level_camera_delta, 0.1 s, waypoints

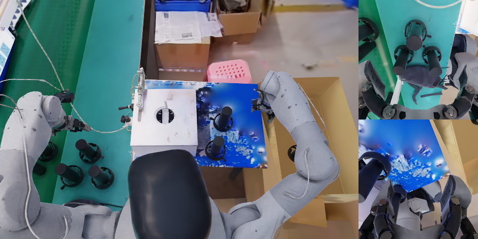R 360 992 513, 6 100 3, 84 -4 -54, 81. L -423 876 392, 1 99 16, 100 -1 0, 126. Camera 1181, -1 90 44, 100 1 0

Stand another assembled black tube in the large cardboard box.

R385470526509481498501 L501499500500500500500
